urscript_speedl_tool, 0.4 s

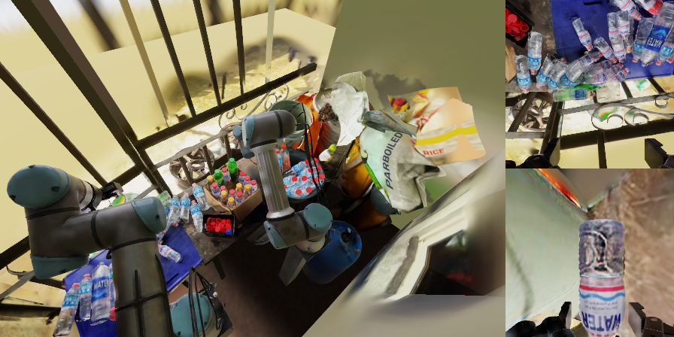R 68 1094 1063, 48 80 35, -63 60 -50, 62. L -461 576 330, -30 87 39, -79 0 -61, 87. Camera 1129, 0 78 63, 100 0 0

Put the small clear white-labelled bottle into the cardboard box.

speedl(in_tool([-0.002, 0.001, 0.008, 0.00, 0.00, 0.00]), a=5) # right
rq_move(74) # right
speedl(in_tool([0.000, 0.000, 0.000, 0.00, 0.00, 0.00]), a=5) # left
rq_move(1) # left
